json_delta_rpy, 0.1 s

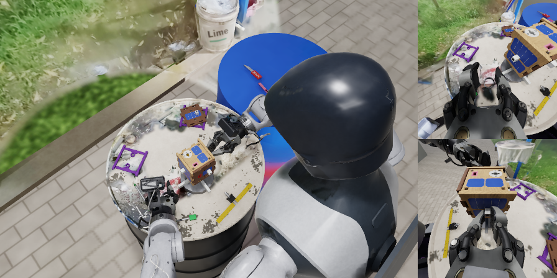R 390 -27 131, 17 95 -24, 98 -18 0, 12. L 414 170 142, 74 -56 -37, -60 -80 1, 32. Camera -13 398 1192, 36 -37 -86, -72 -70 0

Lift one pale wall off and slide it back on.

{"right": {"position": {"x": 2.3, "y": -1.1, "z": 0.0}, "grip": 0.00}}
